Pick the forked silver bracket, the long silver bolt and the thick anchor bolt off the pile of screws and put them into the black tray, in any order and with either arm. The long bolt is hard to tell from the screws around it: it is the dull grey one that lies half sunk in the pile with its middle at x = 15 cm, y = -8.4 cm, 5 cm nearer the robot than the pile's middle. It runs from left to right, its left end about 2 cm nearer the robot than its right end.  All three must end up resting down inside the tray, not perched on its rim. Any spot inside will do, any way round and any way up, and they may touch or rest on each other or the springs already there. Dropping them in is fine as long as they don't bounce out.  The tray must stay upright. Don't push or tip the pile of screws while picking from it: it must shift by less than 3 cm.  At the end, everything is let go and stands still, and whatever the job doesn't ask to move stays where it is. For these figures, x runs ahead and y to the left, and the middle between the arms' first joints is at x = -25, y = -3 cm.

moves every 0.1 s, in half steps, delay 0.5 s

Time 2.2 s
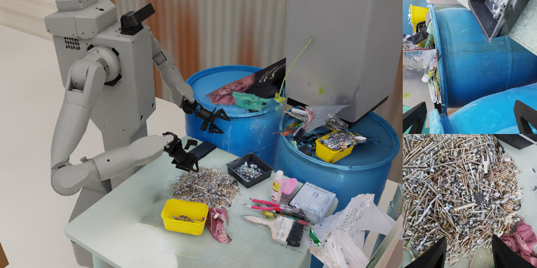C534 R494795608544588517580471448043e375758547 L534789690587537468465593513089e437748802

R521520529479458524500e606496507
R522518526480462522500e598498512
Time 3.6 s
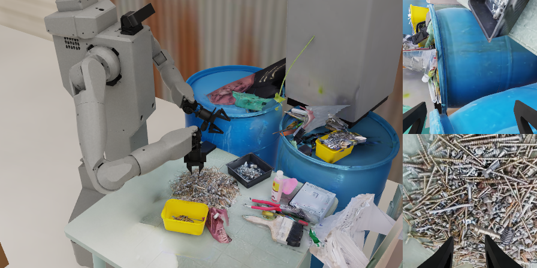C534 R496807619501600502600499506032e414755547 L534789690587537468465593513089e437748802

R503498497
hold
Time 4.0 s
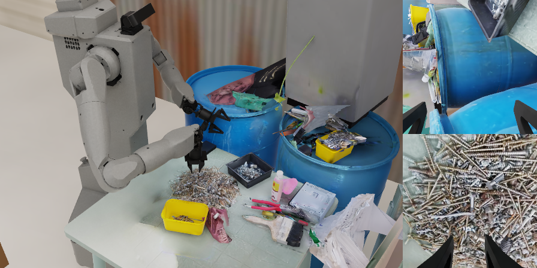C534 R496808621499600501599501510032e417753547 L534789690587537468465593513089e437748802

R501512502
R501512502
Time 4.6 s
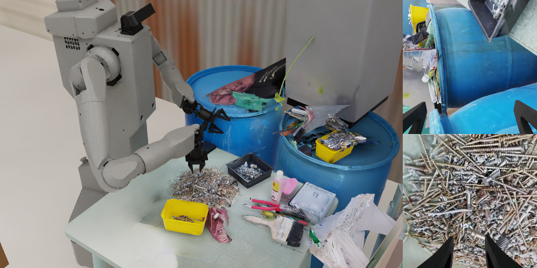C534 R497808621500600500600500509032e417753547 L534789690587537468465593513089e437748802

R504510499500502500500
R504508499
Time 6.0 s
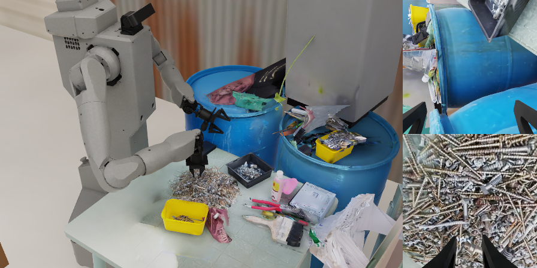C534 R497815622501600500600499508027e417754548 L534789690587537468465593513089e437748802

R499512504
R499514504
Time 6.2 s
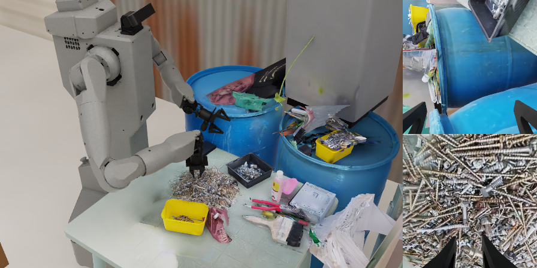C534 R496818622500600500600500507027e417754549 L534789690587537468465593513089e437748802

R498516505
R496516506
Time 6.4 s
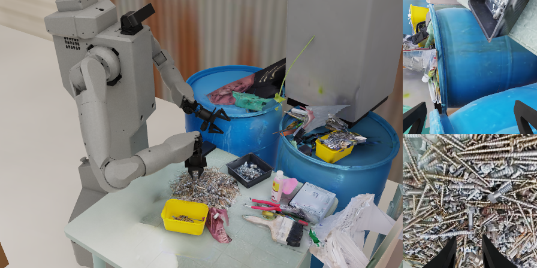C534 R496819622500600500600500507027e417755549 L534789690587537468465593513089e437748802

R496516506
R496516506
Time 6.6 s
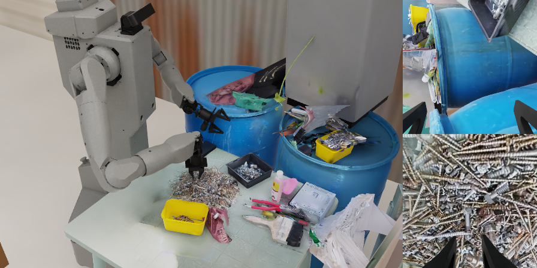C534 R496819622501600500600499507027e417755549 L534789690587537468465593513089e437748802

R496516506
R498518505
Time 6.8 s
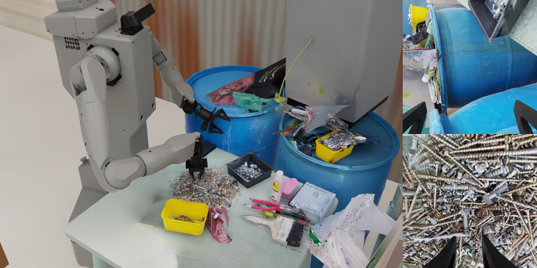C534 R497820622501600500600499507027e417755549 L534789690587537468465593513089e437748802

R498516505e492516513
R498516505e490516514
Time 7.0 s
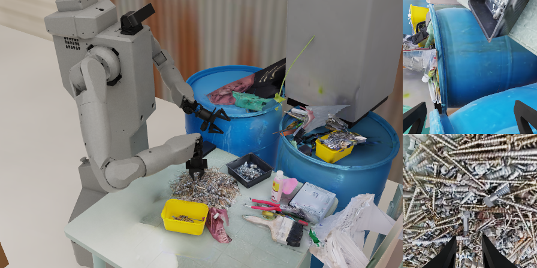C534 R497822622501600500600499507027e417756550 L534789690587537468465593513089e437748802

R493522509
R500500500
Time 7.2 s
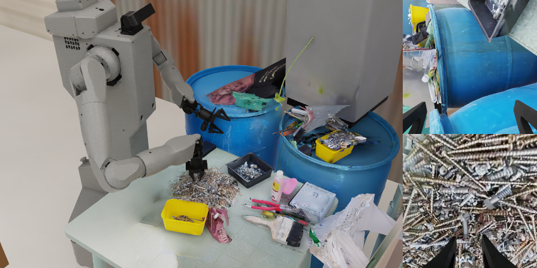C534 R497823622501600500600499507027e417756550 L534789690587537468465593513089e437748802

R500500500
hold
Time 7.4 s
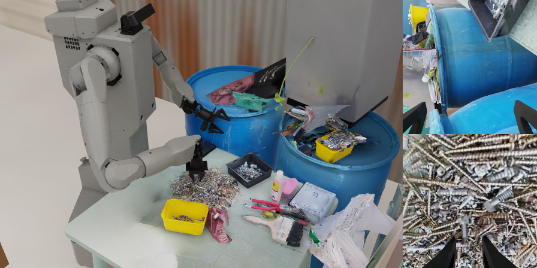C534 R497824622501600500600499507027e416757551 L534789690587537468465593513089e437748802

R499502504
R499502504500500500480
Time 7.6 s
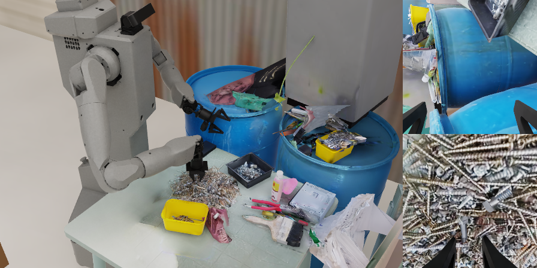C534 R497824622500600500600500506027e416758551 L534789690587537468465593513089e437748802

R499502503500500500480
R501502502500500500491
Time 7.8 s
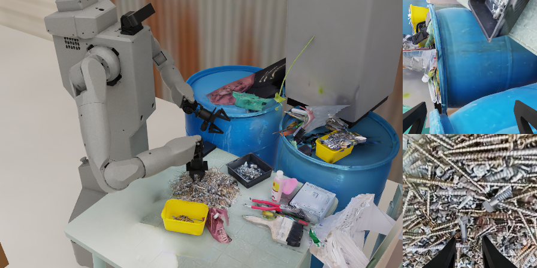C534 R497824622500600500600500506027e416758551 L534789690587537468465593513089e437748802

hold
hold
hold
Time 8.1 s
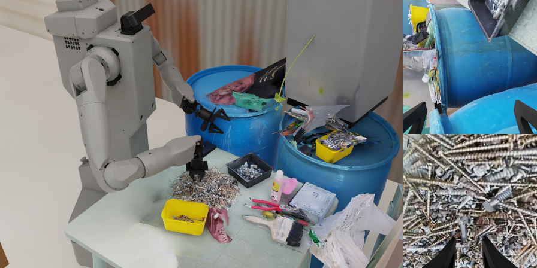C534 R497824622500600500600500507012e416758551 L534789690587537468465593513089e437748802

R502480499
R502458499
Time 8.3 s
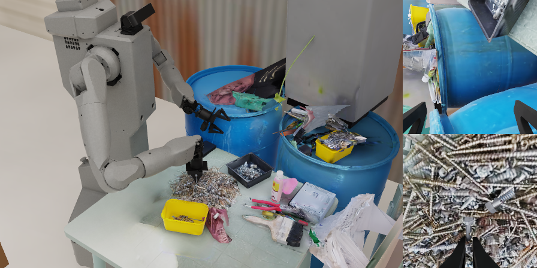C534 R496824622500600500600500507007e416758551 L534789690587537468465593513089e437748802

R506436500
R515420501
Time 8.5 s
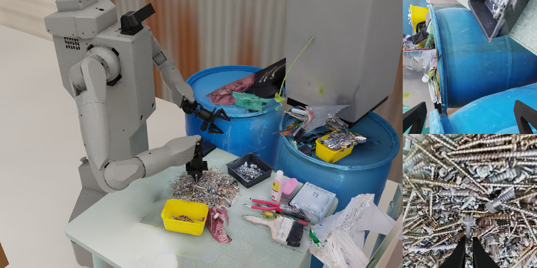C534 R496824622500600500600500507007e416757551 L534789690587537468465593513089e437748802

R518444498
R510474499
R499496498
R490504501
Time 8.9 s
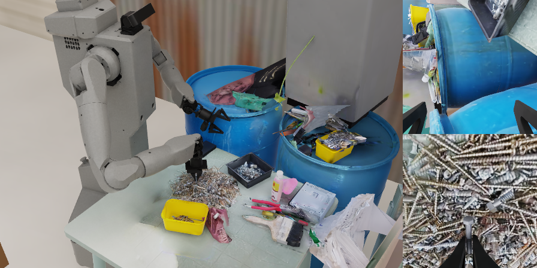C534 R495819624499600501600501507007e417756550 L534789690587537468465593513089e437748802

R494502500
hold
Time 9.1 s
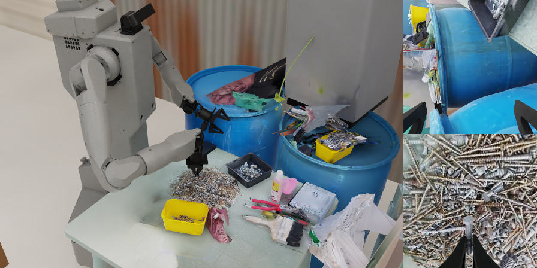C534 R499812623501600500600499507007e419754549 L534789690587537468465593513089e437748802

hold
R527488510500492500495
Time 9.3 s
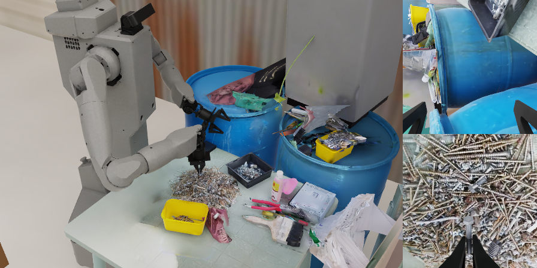C534 R499811623502600501600498507007e420754549 L534789690587537468465593513089e437748802

R554478519500484500495
R577468526501480497495
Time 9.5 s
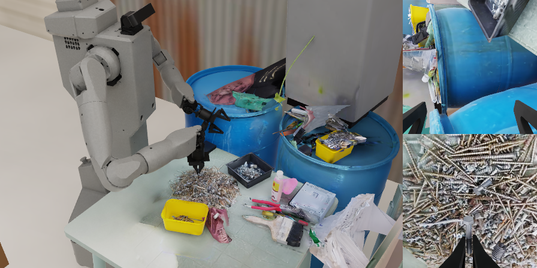C534 R498811623501600500600499507007e419754549 L534789690587537468465593513089e437748802

R560468525502486495506
R557478522501486496500e561474510
R561492523500482500500e569470514
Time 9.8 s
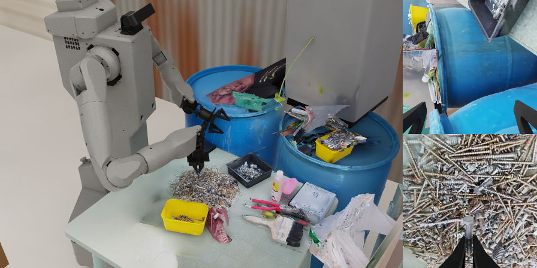C534 R499812623498600500600502510007e421754550 L534789690587537468465593513089e437748802

R578494523497480499500
R571482519500488494500
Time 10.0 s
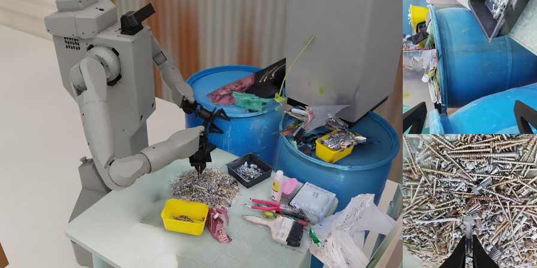C534 R506809625499600500599501516007e427753552 L534789690587537468465593513089e437748802

R564482526502486495500
R563494528502482499500e561474527
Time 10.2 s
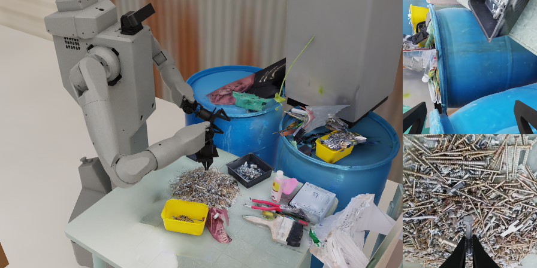C534 R509807628500600501598500519007e431752553 L534789690587537468465593513089e437748802

R575502524500480500500e571468532
R557490518499486498500
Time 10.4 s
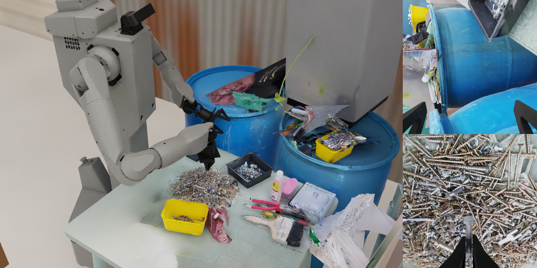C534 R514810628497600499597503525007e436750555 L534789690587537468465593513089e437748802

R568478523500488494500
R567488527501482497500
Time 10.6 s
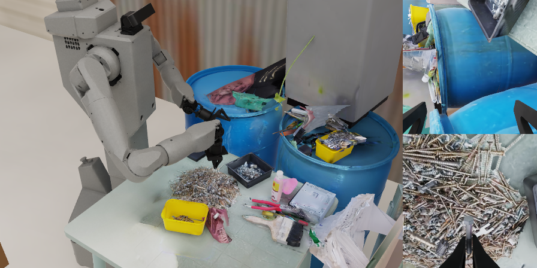C534 R521806631501600501595499530007e441748557 L534789690587537468465593513089e437748802

R577498526500480500500
R552496526501486497500e547474530
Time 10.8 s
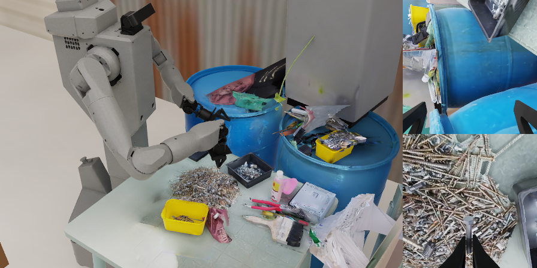C534 R524811632496600500593503536007e446747560 L534789690587537468465593513089e437748802

R552496528501486497500e547472530
R563498527499482498500
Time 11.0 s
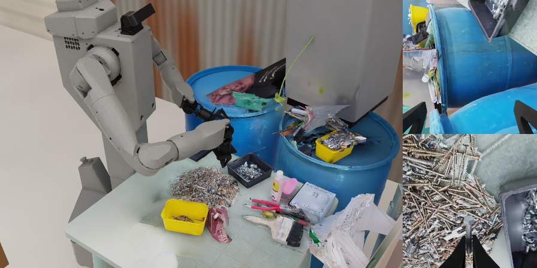C534 R531807634500600501592500540007e451745563 L534789690587537468465593513089e437748802

R578504517499482498500
R556496525501488497500
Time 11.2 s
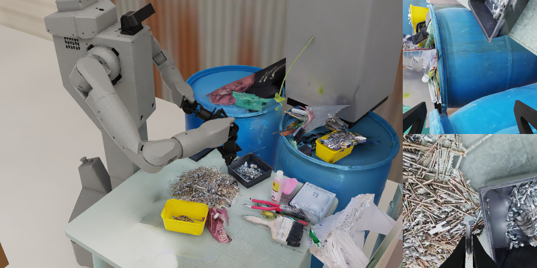C534 R538808635499600500589501545007e455743566 L534789690587537468465593513089e437748802

R538506525501494497500
R530518519
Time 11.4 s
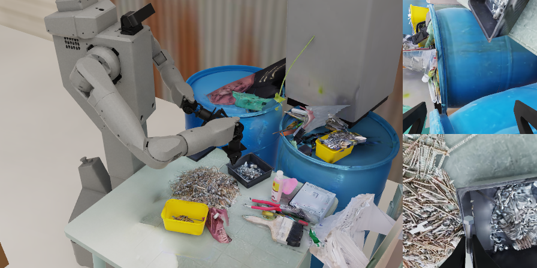C534 R543809639499600501586501551007e460741570 L534789690587537468465593513089e437748802

R527524511
R521520512
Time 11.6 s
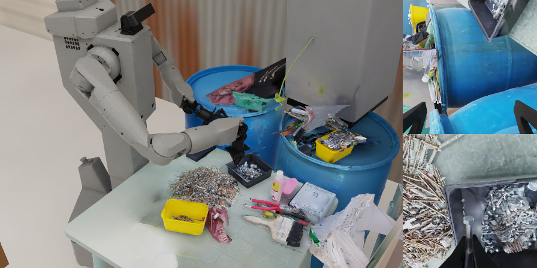C534 R549810638499600500584501554007e463740573 L534789690587537468465593513089e437748802

R519516510500496500500
R514514510
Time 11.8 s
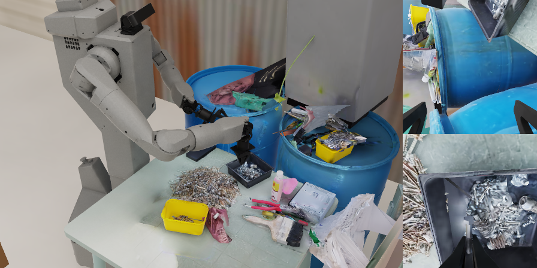C534 R552809642500600501582500557007e466739578 L534789690587537468465593513089e437748802

R513510512
R512508510
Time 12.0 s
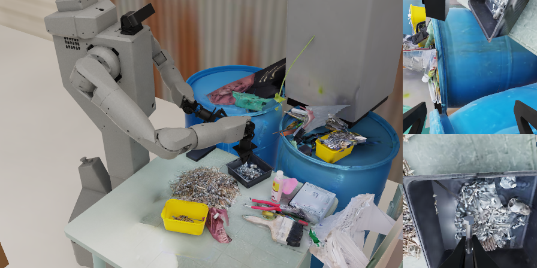C534 R555812642500600501582499557007e468739580 L534789690587537468465593513089e437748802

R512510509
R509508507
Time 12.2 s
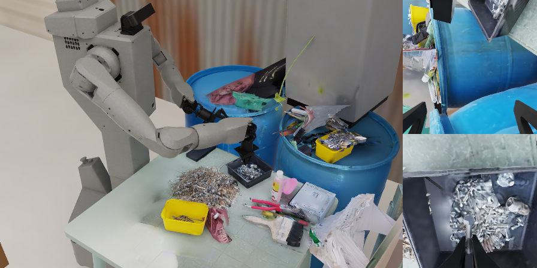C534 R557814642500600501582500557007e469739583 L534789690587537468465593513089e437748802

R505506507500498500514
R503504508500498500514
